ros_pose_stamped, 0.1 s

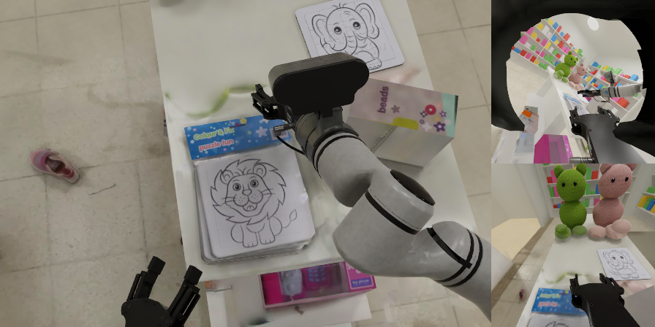R 516 -94 54, 73 11 -68, 11 -99 -4, 62. L 285 88 80, 84 -53 -10, -37 -69 62, 62. Camera 197 13 749, 30 -5 -95, -17 -99 0
right_pose: {position: {x: 0.5158, y: -0.0942, z: 0.0544}, orientation: {x: -0.915, y: -0.041, z: -0.400, w: 0.040}}
right_gripper: {position: 0.0620}
left_pose: {position: {x: 0.2845, y: 0.0876, z: 0.0804}, orientation: {x: 0.740, y: 0.040, z: 0.546, w: 0.390}}
left_gripper: {position: 0.0620}

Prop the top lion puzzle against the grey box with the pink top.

right_pose: {position: {x: 0.5133, y: -0.0917, z: 0.0485}, orientation: {x: -0.919, y: -0.010, z: -0.390, w: 0.055}}
left_pose: {position: {x: 0.2768, y: 0.0853, z: 0.0762}, orientation: {x: 0.741, y: 0.046, z: 0.541, w: 0.395}}
